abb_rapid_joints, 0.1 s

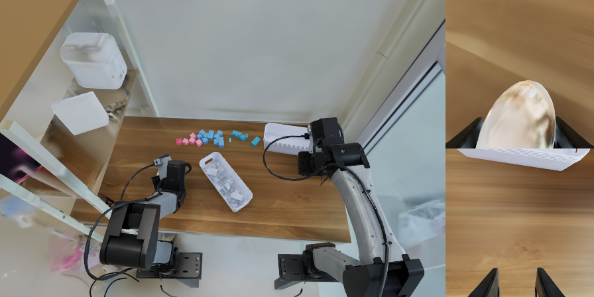R joints 7 68 70 -68 4 7, 261 -209 206, 40 -2 -92, -2 -100 1, 28. L joints -6 81 21 12 -32 -17, 304 287 32, 62 46 -64, 47 -87 -18, 51. Camera -119 31 926, 52 3 -85, 2 -100 -3
T_ROB_R: MoveAbsJ [7.2,68.4,70.1,-68.4,3.8,7.2], vmax, fine, tool0;
T_ROB_R: g_MoveTo 27.5;
T_ROB_L: MoveAbsJ [-6.2,80.7,20.7,11.6,-31.8,-17.3], vmax, fine, tool0;
T_ROB_L: g_MoveTo 50.7;

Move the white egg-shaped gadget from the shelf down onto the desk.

T_ROB_R: MoveAbsJ [5.6,67.1,73.2,-69.0,2.8,4.3], vmax, fine, tool0;
T_ROB_R: g_MoveTo 28.0;
T_ROB_L: MoveAbsJ [-6.1,80.7,20.0,11.4,-31.6,-17.5], vmax, fine, tool0;
T_ROB_L: g_MoveTo 79.6;
